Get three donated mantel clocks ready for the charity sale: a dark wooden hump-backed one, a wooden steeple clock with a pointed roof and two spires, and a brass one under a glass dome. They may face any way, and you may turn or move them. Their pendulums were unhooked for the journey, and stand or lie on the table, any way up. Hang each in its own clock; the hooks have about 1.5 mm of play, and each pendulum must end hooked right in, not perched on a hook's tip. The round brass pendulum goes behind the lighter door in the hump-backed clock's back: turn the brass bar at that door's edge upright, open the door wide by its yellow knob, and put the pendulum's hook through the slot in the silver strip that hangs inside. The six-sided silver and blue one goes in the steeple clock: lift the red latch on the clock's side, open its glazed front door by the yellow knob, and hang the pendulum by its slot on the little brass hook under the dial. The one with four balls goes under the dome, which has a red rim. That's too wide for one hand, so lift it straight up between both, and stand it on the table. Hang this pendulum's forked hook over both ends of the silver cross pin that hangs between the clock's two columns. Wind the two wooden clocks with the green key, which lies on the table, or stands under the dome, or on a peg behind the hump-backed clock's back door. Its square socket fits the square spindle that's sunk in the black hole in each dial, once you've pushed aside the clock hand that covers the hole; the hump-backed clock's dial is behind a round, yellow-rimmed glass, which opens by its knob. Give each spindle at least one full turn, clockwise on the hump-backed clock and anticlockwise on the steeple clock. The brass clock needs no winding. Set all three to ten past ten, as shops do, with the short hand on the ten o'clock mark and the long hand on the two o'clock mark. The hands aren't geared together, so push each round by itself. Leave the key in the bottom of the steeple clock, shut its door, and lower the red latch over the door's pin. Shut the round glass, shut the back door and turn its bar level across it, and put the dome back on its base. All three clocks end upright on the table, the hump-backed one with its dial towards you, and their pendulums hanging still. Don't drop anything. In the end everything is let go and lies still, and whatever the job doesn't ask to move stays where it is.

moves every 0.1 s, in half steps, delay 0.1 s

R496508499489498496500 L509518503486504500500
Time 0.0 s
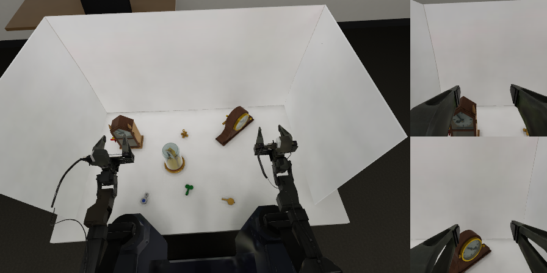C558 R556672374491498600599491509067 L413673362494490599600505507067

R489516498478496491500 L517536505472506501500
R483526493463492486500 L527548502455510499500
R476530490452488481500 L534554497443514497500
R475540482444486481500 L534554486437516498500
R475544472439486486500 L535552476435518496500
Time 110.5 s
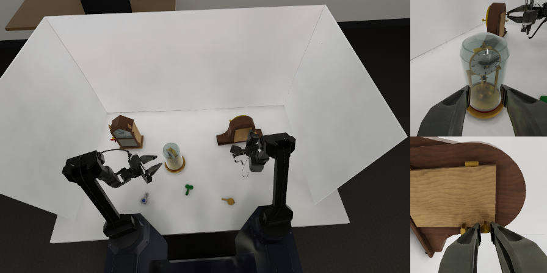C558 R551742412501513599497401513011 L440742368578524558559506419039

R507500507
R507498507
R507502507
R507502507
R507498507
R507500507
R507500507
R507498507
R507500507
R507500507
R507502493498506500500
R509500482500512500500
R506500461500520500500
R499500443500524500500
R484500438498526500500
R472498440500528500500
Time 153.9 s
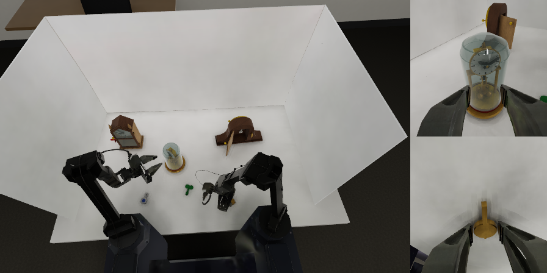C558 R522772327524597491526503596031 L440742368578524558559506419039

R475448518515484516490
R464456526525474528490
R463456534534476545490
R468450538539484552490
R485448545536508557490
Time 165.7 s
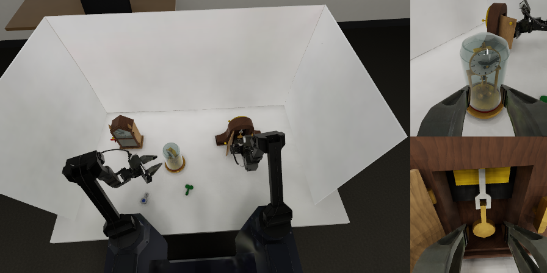C558 R541756416486524596599497515043 L440742368578524558559506419039

R500502478
R500502478
R500502476
R500502474
R500502474
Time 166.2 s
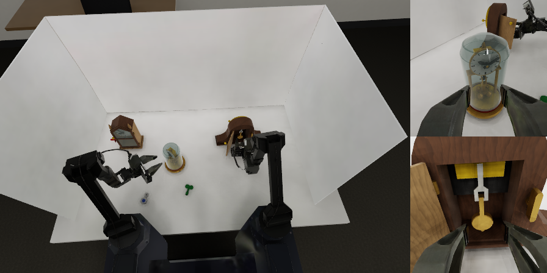C558 R542756412487524596599496515043 L440742368578524558559506419039

R498502476
R497502482
R496502487
R494502489
R494502491
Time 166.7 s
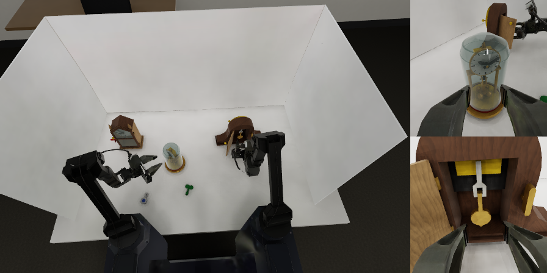C558 R543756410487524596599496514043 L440742368578524558559506419039

R494502491
R495500493
R497498496
hold
hold
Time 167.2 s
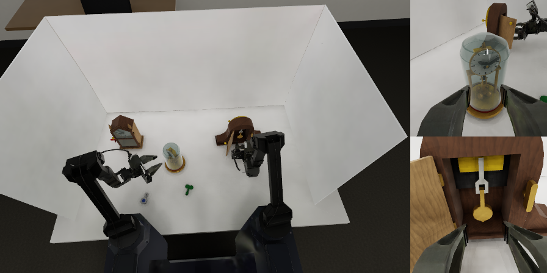C558 R542756409486525596599497515043 L440742368578524558559506419039

hold
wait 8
R502472488497504496500
R504444475496508490500
R501418459496510487500
R501412445496510487500
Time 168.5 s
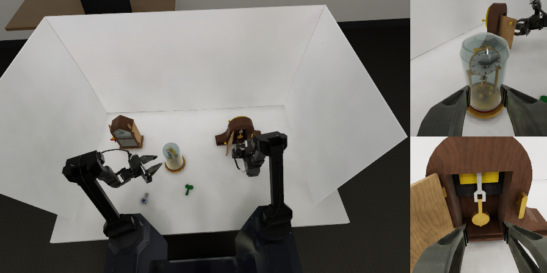C558 R543750407490526596599494512043 L440742368578524558559506419039

R507404432496512490500
R510404421497514494500
R511410417498514500500
R509418416501514506500
R510428413501516516491
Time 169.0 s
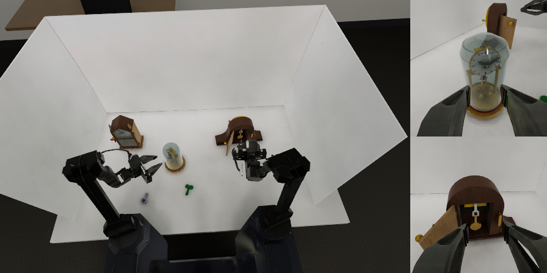C558 R544727391500527596599490502043 L440742368578524558559506419039

R508434414502514522491
R499442417502514536486
R491444422502514548490
R463448437497516559482
R444450452492516566486
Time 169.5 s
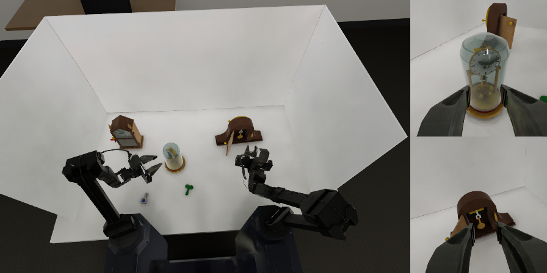C558 R545710373505523597598518491024 L440742368578524558559506419039

R413456490494520548480
R392462520496522527487
R392490548504520499500
R402512560510514484500
R418542572511508470500
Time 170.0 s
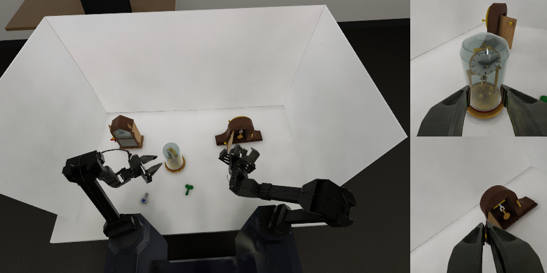C558 R529703373512526596588542478000 L440742368578524558559506419039

R425558577510502464500
R440584579508498460500
R452600579506494461500
R465604571502490465500
R475604559499490468500
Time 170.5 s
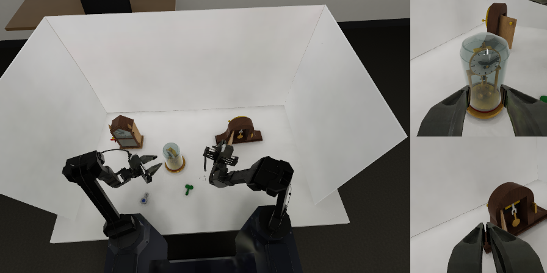C558 R516718387517516597596519480000 L440742368578524558559506419039

R485596547498490474500
R492590538496490478500
R497588531495490481500
R501588528493490483500
R508572537496492487500
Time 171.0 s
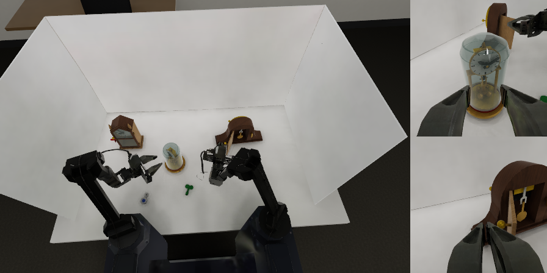C558 R513738395513517598599501487000 L440742368578524558559506419039

R516552550497496492500
R537532528
R553518504
R562512482499496496500
R567510475499494496500
